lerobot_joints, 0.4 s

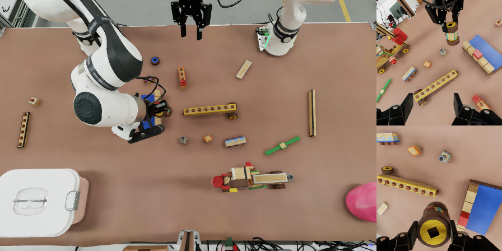R joints 27 32 4 -78 25 98 9, 515 -95 252, -38 28 -88, 20 -91 -37, 52. L joints -8 -8 -58 -110 23 115 -38, 314 28 420, 48 2 -88, -52 -80 -30, 63. Camera 830 28 933, -35 -2 -94, 0 100 -2
{"right_j1.pos": 26.7, "right_j2.pos": 31.9, "right_j3.pos": 3.8, "right_j4.pos": -77.9, "right_j5.pos": 24.5, "right_j6.pos": 98.1, "right_j7.pos": 9.1, "right_grip.pos": 58, "left_j1.pos": -8.2, "left_j2.pos": -7.8, "left_j3.pos": -58.0, "left_j4.pos": -109.9, "left_j5.pos": 22.7, "left_j6.pos": 114.5, "left_j7.pos": -37.6, "left_grip.pos": 71}

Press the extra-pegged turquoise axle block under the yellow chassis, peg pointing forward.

{"right_j1.pos": 25.8, "right_j2.pos": 32.6, "right_j3.pos": 5.0, "right_j4.pos": -76.0, "right_j5.pos": 32.6, "right_j6.pos": 92.5, "right_j7.pos": 22.1, "right_grip.pos": 14, "left_j1.pos": -8.0, "left_j2.pos": 2.9, "left_j3.pos": -64.0, "left_j4.pos": -112.6, "left_j5.pos": 41.8, "left_j6.pos": 113.9, "left_j7.pos": -57.9, "left_grip.pos": 70}
